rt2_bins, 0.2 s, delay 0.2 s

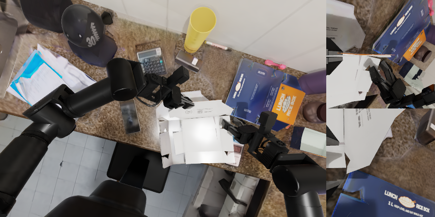R 379 -361 71, 35 43 -83, 37 -88 -30, 56. L 394 -155 122, -5 -86 -50, -81 -26 53, 2. Camera 337 -51 724, 1 0 -100, 29 -96 0

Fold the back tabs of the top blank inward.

0 126 133 132 128 129 128 123 128 128 128 128 128 128 255
